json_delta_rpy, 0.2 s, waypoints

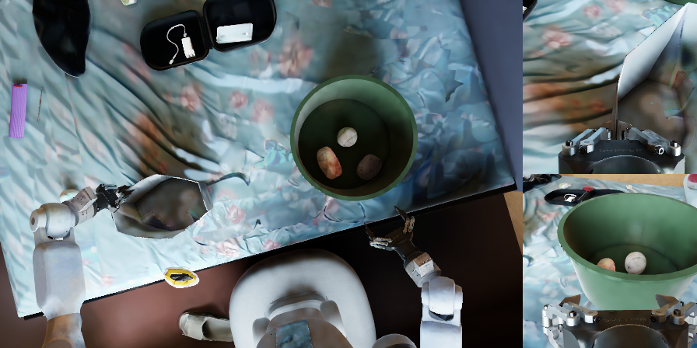R 290 -335 204, 76 21 -61, 26 -97 0, 103. L 571 396 183, 16 -45 -88, -93 -37 2, 11. Camera 445 -63 1488, 5 3 -100, -27 -96 -5

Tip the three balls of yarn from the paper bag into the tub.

{"left": {"position": {"x": 0.2, "y": -1.8, "z": -0.2}, "rotation": {"roll": -0.1, "pitch": 0.4, "yaw": 0.0}, "grip": 0.39}}
